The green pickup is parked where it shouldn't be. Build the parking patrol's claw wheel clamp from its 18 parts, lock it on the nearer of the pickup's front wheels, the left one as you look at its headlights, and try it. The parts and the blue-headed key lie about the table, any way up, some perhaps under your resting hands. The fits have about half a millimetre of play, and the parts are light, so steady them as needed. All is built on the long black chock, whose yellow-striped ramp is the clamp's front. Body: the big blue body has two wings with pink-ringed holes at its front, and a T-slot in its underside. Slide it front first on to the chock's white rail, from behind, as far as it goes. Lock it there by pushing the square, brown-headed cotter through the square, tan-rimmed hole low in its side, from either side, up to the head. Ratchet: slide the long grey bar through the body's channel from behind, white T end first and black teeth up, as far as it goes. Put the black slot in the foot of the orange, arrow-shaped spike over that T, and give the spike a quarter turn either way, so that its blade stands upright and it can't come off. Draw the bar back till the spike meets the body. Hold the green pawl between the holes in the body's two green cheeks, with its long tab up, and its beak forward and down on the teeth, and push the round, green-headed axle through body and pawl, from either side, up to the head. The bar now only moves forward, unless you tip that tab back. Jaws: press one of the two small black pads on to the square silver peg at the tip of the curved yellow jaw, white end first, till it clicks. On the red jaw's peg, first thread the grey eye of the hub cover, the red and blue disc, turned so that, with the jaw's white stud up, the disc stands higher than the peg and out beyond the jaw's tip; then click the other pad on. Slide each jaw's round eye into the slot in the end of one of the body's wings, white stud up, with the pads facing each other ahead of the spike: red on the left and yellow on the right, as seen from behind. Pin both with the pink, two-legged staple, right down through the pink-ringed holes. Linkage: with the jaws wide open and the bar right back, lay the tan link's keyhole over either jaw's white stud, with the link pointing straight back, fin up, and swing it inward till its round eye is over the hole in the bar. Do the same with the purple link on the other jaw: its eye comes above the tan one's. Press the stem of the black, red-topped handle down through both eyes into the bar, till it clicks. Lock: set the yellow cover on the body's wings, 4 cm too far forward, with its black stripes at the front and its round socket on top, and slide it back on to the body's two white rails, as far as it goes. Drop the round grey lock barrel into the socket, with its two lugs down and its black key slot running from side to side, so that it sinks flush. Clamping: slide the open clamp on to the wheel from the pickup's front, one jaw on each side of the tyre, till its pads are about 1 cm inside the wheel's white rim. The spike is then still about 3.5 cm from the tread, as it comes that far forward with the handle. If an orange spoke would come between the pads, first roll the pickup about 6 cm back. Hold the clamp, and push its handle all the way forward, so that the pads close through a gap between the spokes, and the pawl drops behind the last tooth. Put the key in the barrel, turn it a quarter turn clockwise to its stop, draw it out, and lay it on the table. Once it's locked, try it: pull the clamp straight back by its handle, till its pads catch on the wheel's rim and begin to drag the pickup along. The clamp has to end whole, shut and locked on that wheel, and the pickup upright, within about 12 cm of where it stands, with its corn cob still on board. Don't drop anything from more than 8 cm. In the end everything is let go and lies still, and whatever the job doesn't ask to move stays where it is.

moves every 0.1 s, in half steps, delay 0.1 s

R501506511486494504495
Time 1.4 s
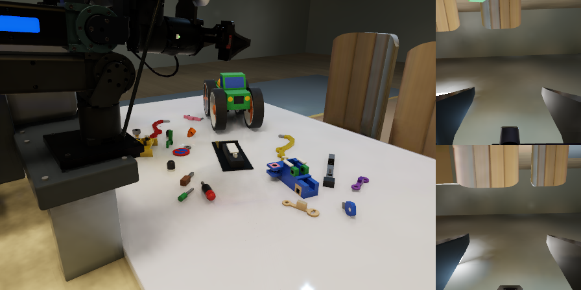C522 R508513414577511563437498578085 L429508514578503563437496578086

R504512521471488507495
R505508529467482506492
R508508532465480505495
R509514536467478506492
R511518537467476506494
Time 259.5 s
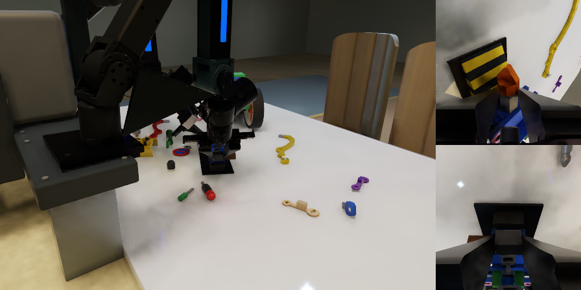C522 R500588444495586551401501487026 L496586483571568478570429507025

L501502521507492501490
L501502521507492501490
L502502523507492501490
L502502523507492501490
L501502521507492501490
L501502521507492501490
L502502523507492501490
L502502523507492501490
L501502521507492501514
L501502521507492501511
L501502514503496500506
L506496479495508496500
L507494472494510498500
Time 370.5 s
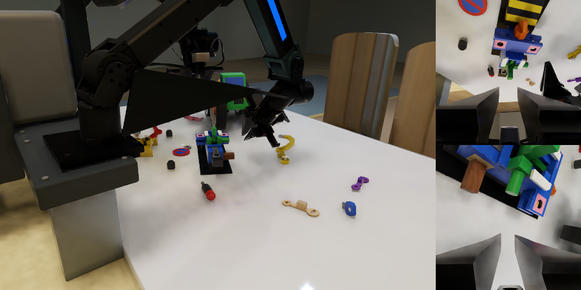C522 R518582465457578546458438566014 L487555482524577440593499537023

R556518520502492463505 L456470557519476502500
R556516520500494464500 L457472553517478501500
R558512524499494463506 L456474552519476502500
R560510525500494462506 L450476549519476502500
R556510522500496464500 L454478545517476501500
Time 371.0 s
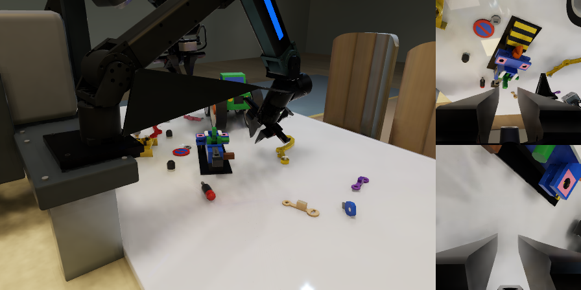C522 R526585470473586543440450563023 L476548495532584457585495553023

R561508523500496464505 L451480545517476501500
R564504526500496462505 L446480544520474501500
R560502525500496464500 L452482541517476501500
R563498527502496463500 L449484538517476501500
R567496528500498462500 L441486537517472501500
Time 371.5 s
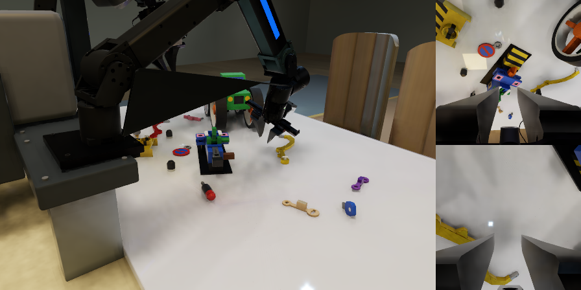C522 R534586475490591541427465559029 L463544504536590474573490567023

R561494526502498466500 L450486534517476501500
R561490529502498463500 L451490532518476499500
R566486530501500460500 L441492532518472499500
R563486527500502464500 L449492528516476500500
R563490530502502466500 L447494527516474500500
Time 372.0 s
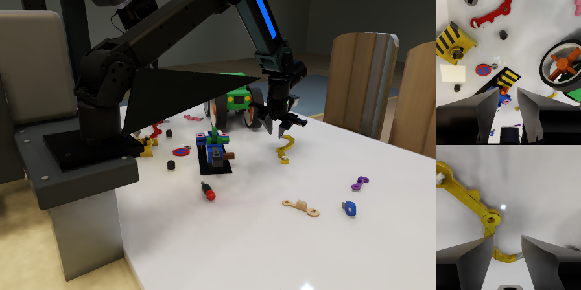C522 R543585480509591540419483556029 L448543510538592493559482579023

R566498533502502463500 L440496526518472499500
R557498528502502468500 L450496524516476500500
R544506522504502480500 L457498522516478500500
R539514516504504488500 L456500519515478497500
R534520512503506490500 L459500519514478499500
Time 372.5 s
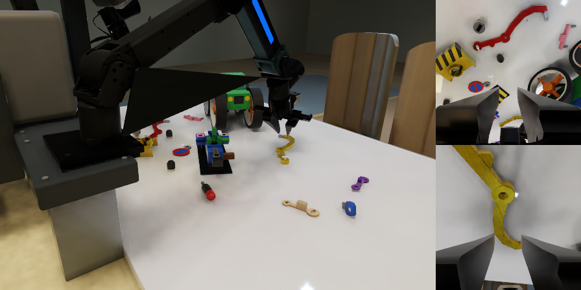C522 R550587486522589541416496554029 L435543514536593509543475587023

R531514510502506491500 L469498516513482497500
R529502508503504490500 L484496513510490498500
R526494506505504491500 L487496513508492499500
R525494504503504493500 L487496513510490498500
R523494503503504493500 L484498510508490499500
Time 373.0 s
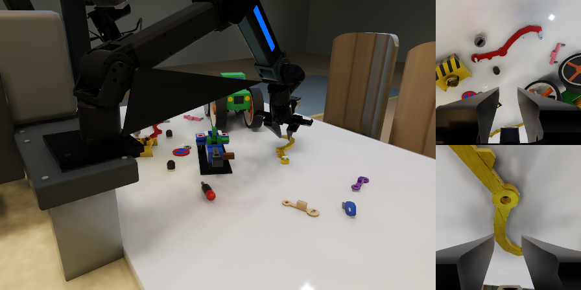C522 R552590487523589540416497554029 L428544515534592518535470589023

R523494503503504493500 L487496510508490496500
R522494502503504493500 L488496511508492496500
R522494502503504493500 L488496511507492498500
R522494502503504493500 L488496511508492499500
R523494503503504493500 L492494509507494498500
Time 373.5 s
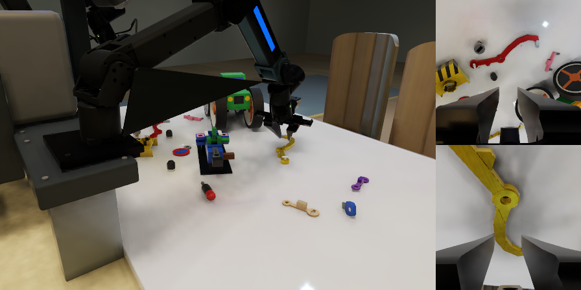C522 R552590487523589540416497554029 L424545516533592522529468590023

R523494503503504493500 L498494509507496498500
R520494501502504494500 L504494508505498497500
R519496502502504494500 L504494508
R519496502502504494500 L504492508
R519496502502504494500 L503494505
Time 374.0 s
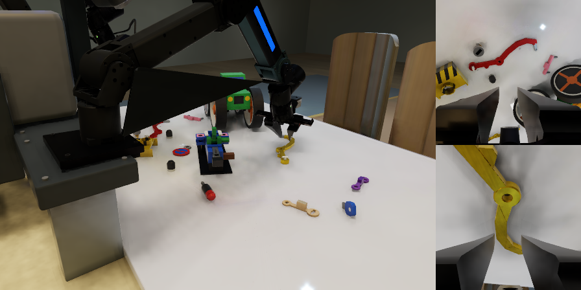C522 R552590487523588541416497554029 L423545516532592524528466590023

R517496501502504494500 L503494505
R517496501502504494500 L503494505
R513496500 L505492507
R510498500 L505492507
R510498500 L503494505
R510498500 L503494505
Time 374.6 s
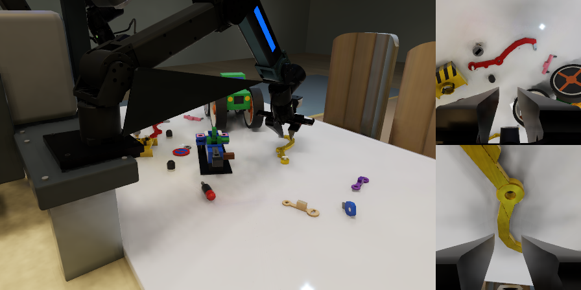C522 R553590487525588541416498555029 L423545516533591525528466590023

R510498500 L503494505
R510498500 L502496504
R507498501 L500498503
R504498501
hold
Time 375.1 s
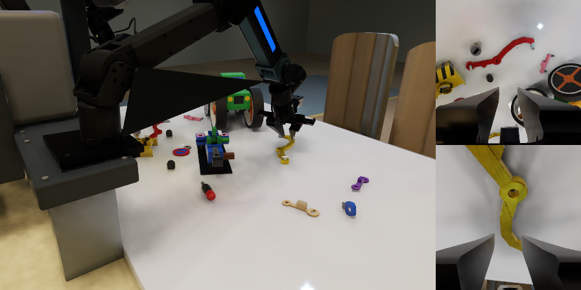C522 R554590487526587541417499555029 L424544517533591526527465590023

hold
R505512504
R506520505
R505524504
R505520504
R505514504
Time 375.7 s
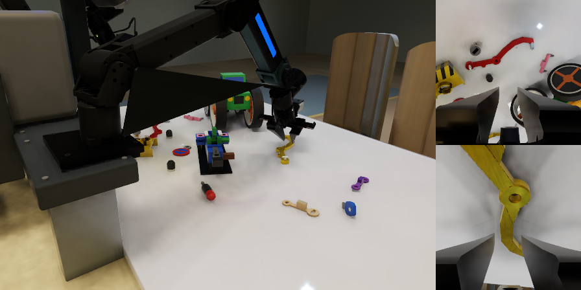C522 R555593488526587541417499555029 L424544517533591526527464590023

R505514504
R503514505
R502514504
R502512501
R498508499
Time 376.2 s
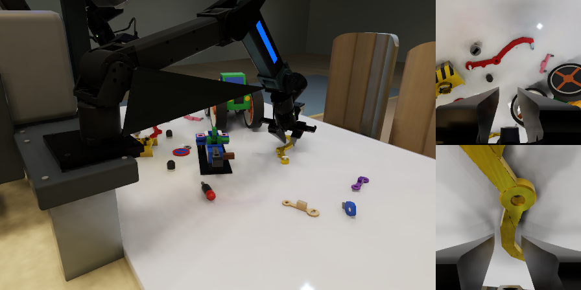C522 R556596490527587542417499556029 L424544517533591526527464590023

R498504499
R498502499499500502477
R497502497499500502477
R497502497499500502489
R497502497499500502492
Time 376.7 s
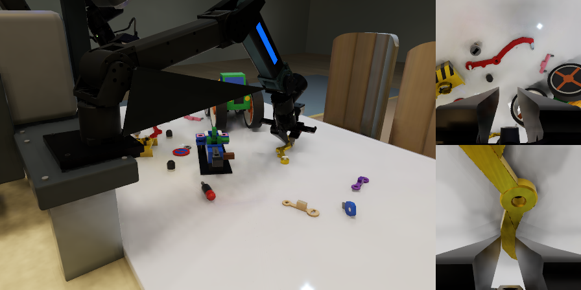C522 R557597490527587541417499556015 L424544517533591526527464590023

R497502497499500502492
R497502497499500502492
R497502497
R497502497
R497502497
R497502497
hold
R497502497
R497502497
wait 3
R496474499 L522516505494496495500
R494446498500502503490 L546532509488494490500
R484438497505506509490 L561542508484492485509
R480438502513510513490 L567542506484490482509
R472448500513512518490 L566544504483490483505
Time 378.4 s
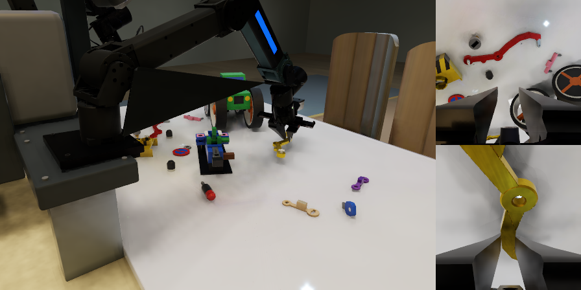C522 R553590487522589539419495558015 L431552518536591520522471593029

R482466503510510513490 L546526504489492488500
R483466502510510513490 L542528498487492487506
R477460497511512514490 L546544494484492487506
R471454495512514517490 L553556489480492486500
R485462503510510510490 L541532494487494487500
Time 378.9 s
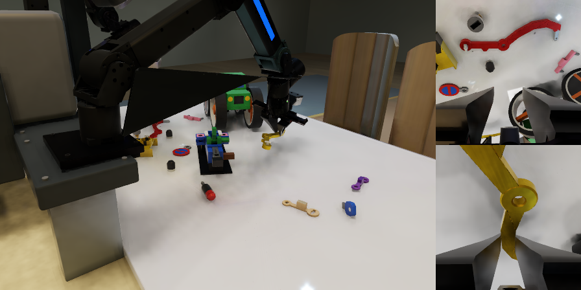C522 R545584484513591541427481565015 L441563517541590511514482597036

R482464501508510512490 L534534489486492489500
R472464493510512516490 L535550482483492489500
R466458491511514519490 L539562475479492491500
R483464502511510512490 L530538485486494491500
R477464497509510515490 L528538487489494491500
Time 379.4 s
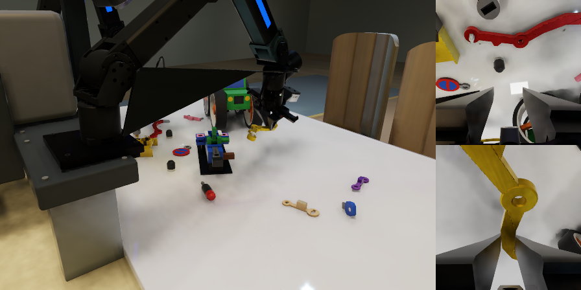C522 R537579480504591542437470571015 L449575513546589502508493599036

R464460487508514519490 L528552481486494491500
R464458487508514519490 L524554476485496493500
R462456487508516522490 L524544486491496495500
R454456481508518525490 L524540496
R463462485506514521490 L517532498
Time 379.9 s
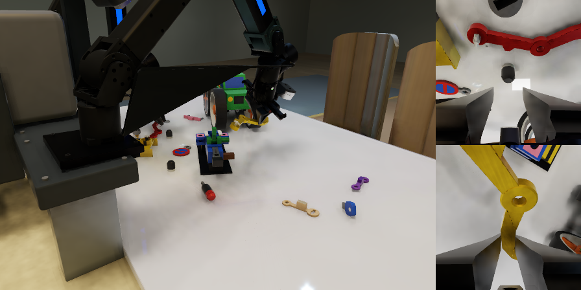C522 R527572474493590543452459578015 L454586510550587497505501600036

R463462485506516521490 L507516501
R455460479507518523490 L502504501
R461462484506514521490
R461462484505514519490 L496504499
R452462477504516524490 L496504499
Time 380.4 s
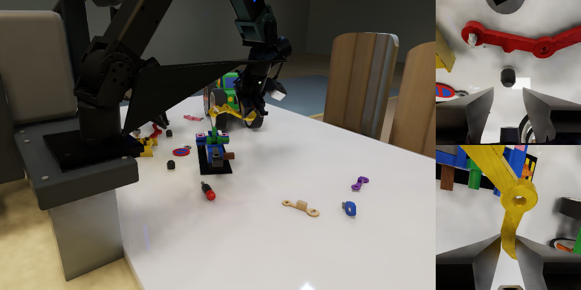C522 R516566467482587545471452583015 L456588510550586497504501600036

R457466480504514521490 L496504499
R458468482504516521490 L496504499
R452466477504518524490 L496504499
R457466480504514521490 L496504499
R457468480502514523490 L496504499
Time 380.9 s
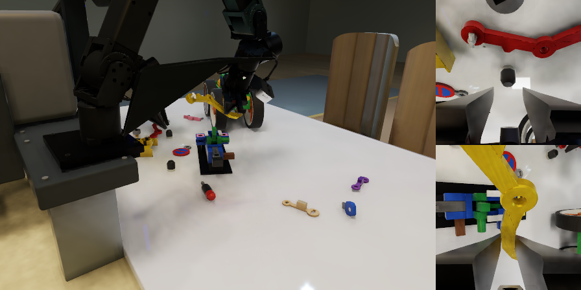C522 R503560460472584546492450586015 L456588510551586497504501600036

R450468475501516524490 L496504499
R456470478501516521490
R455470476501516521490
R450470473501516524490
R456472478502514523490
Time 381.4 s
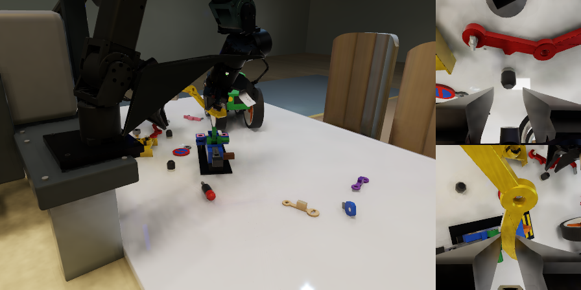C522 R491555452463580547512454588015 L455589510550586497504501600036

R459476480501514521490
R461478481501512518490
R466478485502512517490
R473480489501510514490
R485484496504506508490
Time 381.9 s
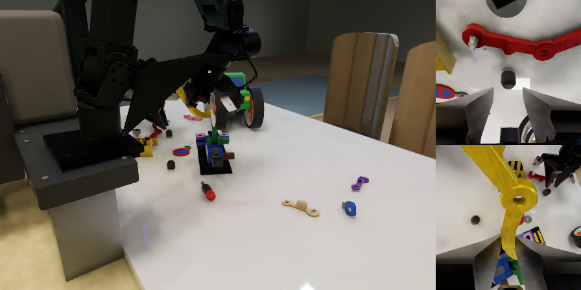C522 R481551445455575549529460587015 L455589510550587497504501600036

R488486498504504508490
R487486497504504508490
R485486496502504507490
R488486498503504505490
R490486500503504505490
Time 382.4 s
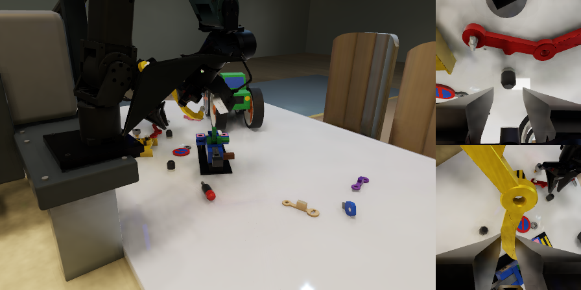C522 R477550443453573549534464587015 L455589510550587497504501600036

R488486498505504507490
R488486498505504507490
R493488502505502504490
R499488504
R502490507
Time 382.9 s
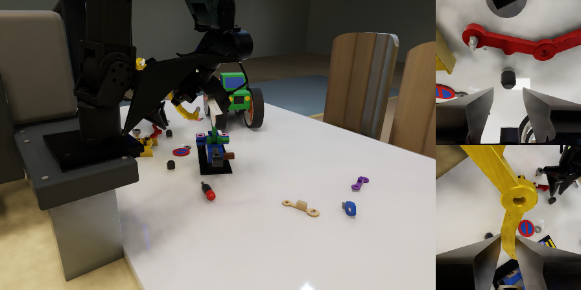C522 R475550441451571550538466586015 L455589510550587497504501600036

R502490507
R502490507
R502490507
R502490507
R502490507
R501492506
R502496504
R503498503
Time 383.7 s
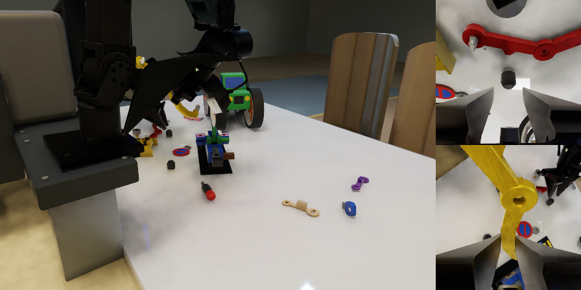C522 R475549441451571551538465586015 L455589510550587497504501600036

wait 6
L504512498
L508520496
L510522498
L511516499
L510512500
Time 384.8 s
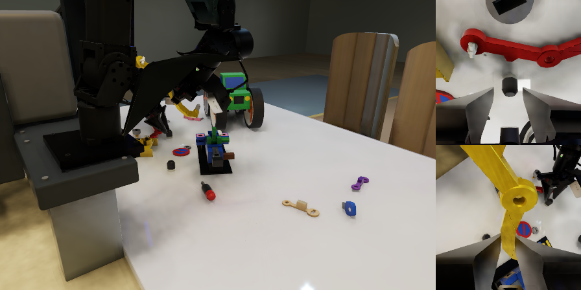C522 R475548442451570551538465585015 L456593509550587497504502600036

L511512499
L511512499
L508512499
L507510501
L506506499
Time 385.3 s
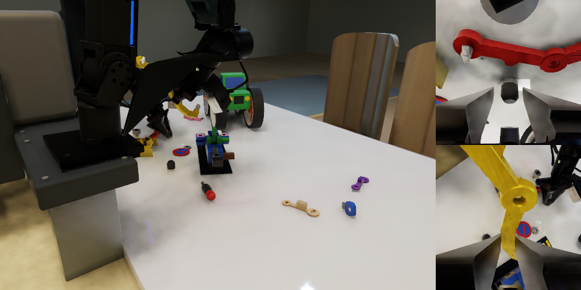C522 R475548442451570551538465585015 L458596509550587497504501600036

hold
L503498500500502500474
L503498500500502500474
L501500498500502500485
L500500497500500500489
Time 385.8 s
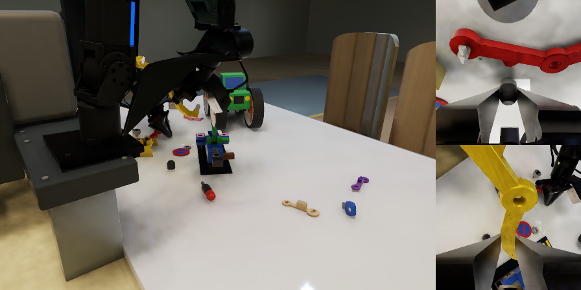C522 R475548442451570551538465585015 L459596509550587497504501600021

L500500497500500500490
L501500498500502500490
hold
hold
hold
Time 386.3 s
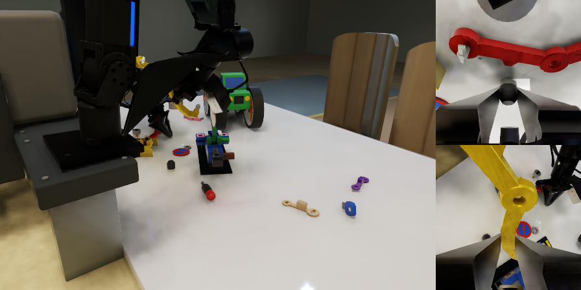C522 R475548442451570551538465585015 L459596509550587497504501600021

hold
L503474497497500500490
L505450497
L529450480484498500490
L547466461472498503490
L537482461472498503490
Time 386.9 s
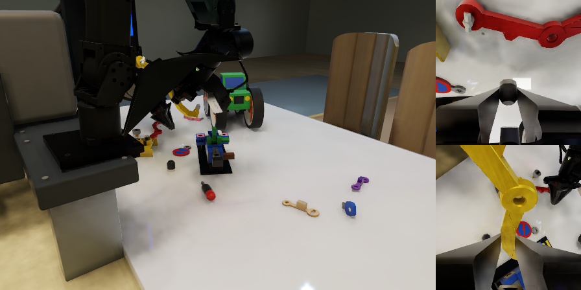C522 R475548442451570551538465585015 L463589508550586493504505600021

L536480459471498505490
L542476454468496508490
L537478458473498504490
L532474454472498506490
L536468452468496510490
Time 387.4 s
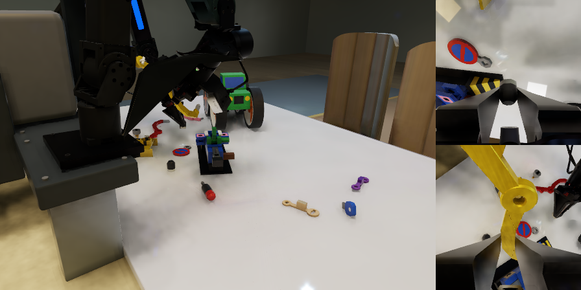C522 R475548442451570551538465585015 L472584499547585475502527596021

L535468456474498507490
L532462448470496512490
L537454442465496515490
L541440430462496515490
L535436425459496519490
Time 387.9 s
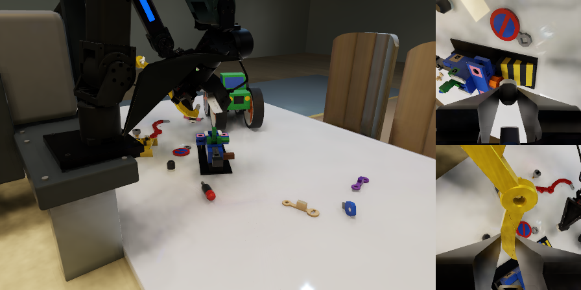C522 R475548442451570551538465585015 L482575488541580457497548588021

L528432425461496523490
L526426426463496524490
L518424424464494525490
L515422424463496527490
L506448445475496518490
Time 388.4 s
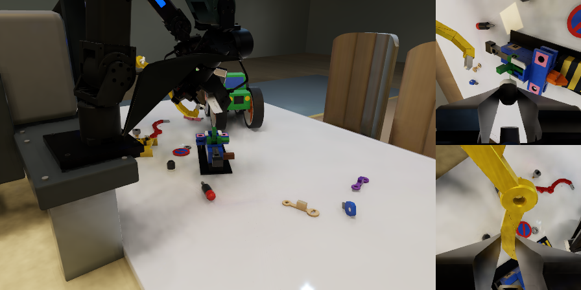C522 R475548442451570551538465585015 L489558471530571437485569571021

L499478466486498511490
L494496482495498509490
L498496483496500505490
L499494482495500503490
L499494482
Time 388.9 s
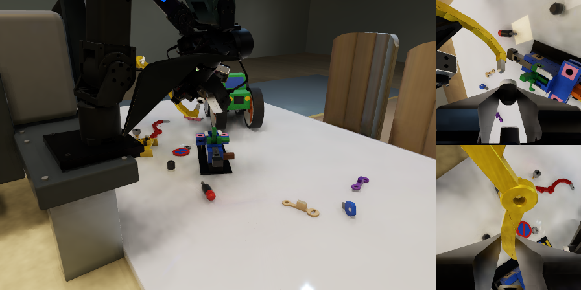C522 R475548442451570551538465585015 L489554464526567431479574564021

L501494486
L502494491
L505492497
L504494498
L504494498
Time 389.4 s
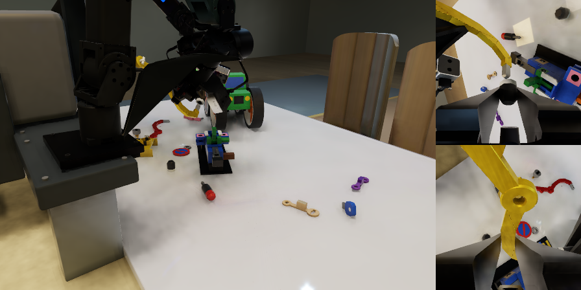C522 R475548442451570551538465585015 L489554461525567430478574563021

L504494498
L504494498
L504494498
L503496500
L503496500
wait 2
L498502496
L496506492501498498490
L496506492
L498504496
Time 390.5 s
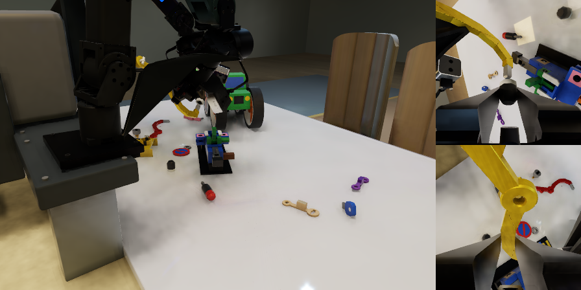C522 R475548442451570551538465585015 L489554460526566430478575563021

hold
L499504502
L499504502
L497504503
L497504503
L499504502
L499504502
L497504503
L497504503
L499504502
hold
hold
L497504503
L497504503
L499502502
hold
hold
L500502503
L499502504
L499502502
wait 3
L499502502
hold
hold
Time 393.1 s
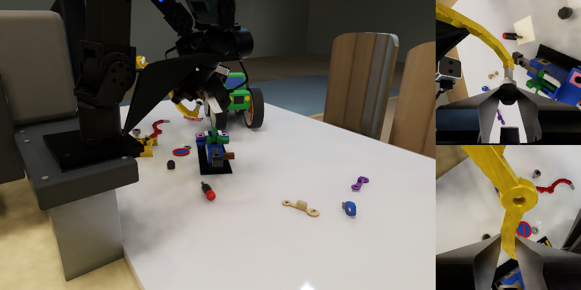C522 R475548442451570551538465585015 L489554460526567430478575563021

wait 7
L500504497
L498506493
L498506496
hold
L504500501
hold
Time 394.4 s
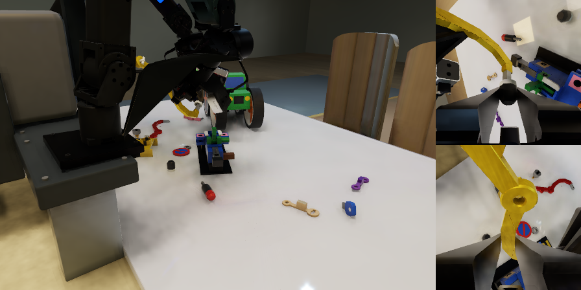C522 R475548442451570551538465585015 L488555459526567430478574563021

hold
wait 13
L498502496
L498504493
L497504495
hold
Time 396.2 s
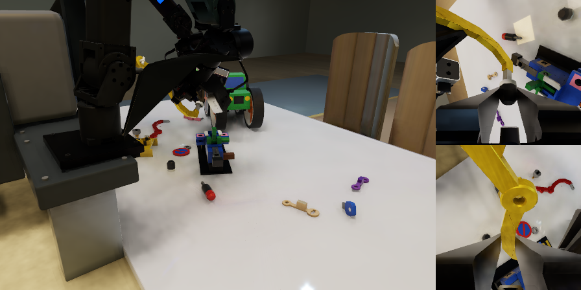C522 R475548442451570551538465585015 L489555459527567430478575563021

hold
hold
hold
L497502497
L497504495
L497506495
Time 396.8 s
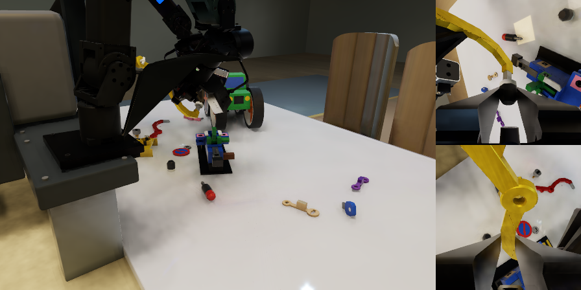C522 R475548441451571551539465585015 L488555459527566430478575563021

L498506493
L498504496
R499498504 L497504497
R499498504 L496504499
R499498504 L496504499
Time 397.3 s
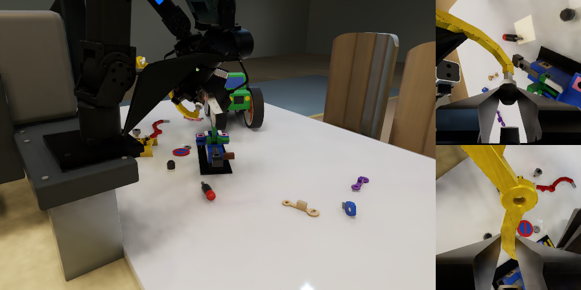C522 R475549441451571551539466586015 L489556458527566430479575563021

R499498504 L496502499
R500498503 L497502500
R500498503 L496502499
L496504499
L496504499
L496502499
L496502499
L496502499
L496504499
L497500503
L499498507
L502496510
L501496511
R498500496 L503496513
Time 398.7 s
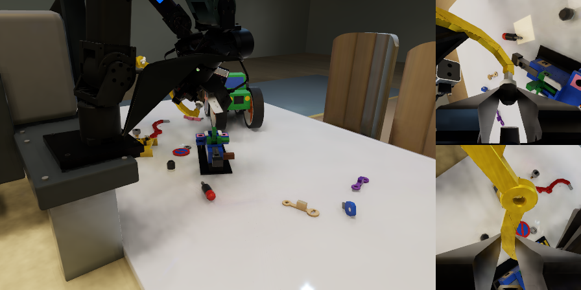C522 R475548442451570552538463585015 L489555459527567430478574563021

R498502496 L504494514503502500490
R499504494 L504496511
R499504494 L501500506
R501506493494500498490
R501506493494500498490
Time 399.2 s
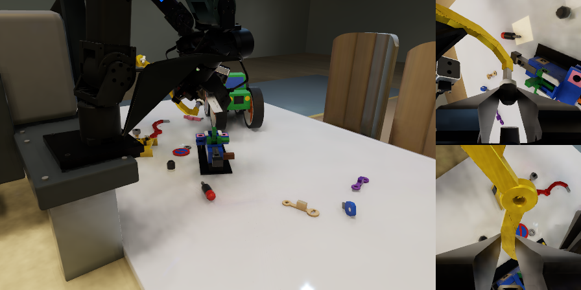C522 R475548442450569553539463584015 L489554460526568431478574564021

R501506493494500498490
R501506493494500498490
R502506494494502498490
R502506494494502498490
R501506496
R501506496
R502506494
R502506494
R502506494
R502504494
R501506496 L497496500503498500490
R501504496 L494492501506498499490
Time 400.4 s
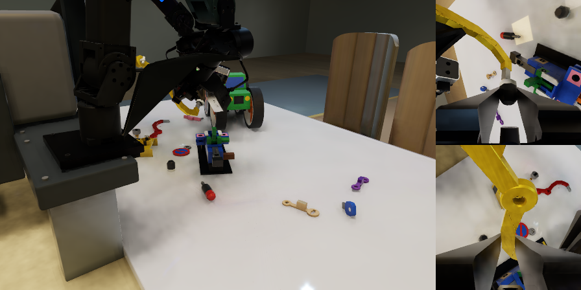C522 R475548442451569553538463585015 L489554461526568431478573564021

R501504496 L497492500
R501504496 L500494500
R501504496
R501504496
R501504496
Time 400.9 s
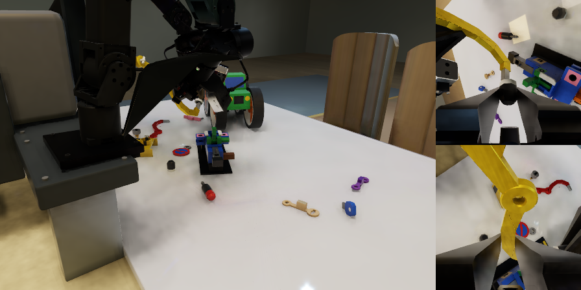C522 R475548442451570552538463585015 L488554461526569433478572566021

hold
hold
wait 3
L503502497
L507504495496502499490
L505504497
